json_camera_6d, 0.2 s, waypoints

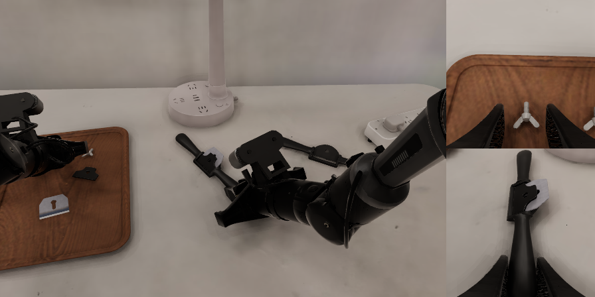R 25 68 633, -51 -1 86, 80 -38 46, 22. L -311 5 673, -14 -7 99, 98 -16 12, 31. Camera 468, 0 -77 -64
{"right": {"position": [0.025, 0.068, 0.633], "rotation": [-0.321, -0.925, -0.204, 0.801, -0.380, 0.463], "gripper": 0.022}, "left": {"position": [-0.311, 0.005, 0.673], "rotation": [-0.152, -0.984, -0.092, 0.979, -0.162, 0.123], "gripper": 0.031}}

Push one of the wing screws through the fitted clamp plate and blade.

{"right": {"position": [0.025, 0.068, 0.632], "rotation": [-0.319, -0.925, -0.205, 0.801, -0.379, 0.463], "gripper": 0.018}, "left": {"position": [-0.308, 0.009, 0.678], "rotation": [-0.152, -0.984, -0.091, 0.979, -0.163, 0.123], "gripper": 0.030}}
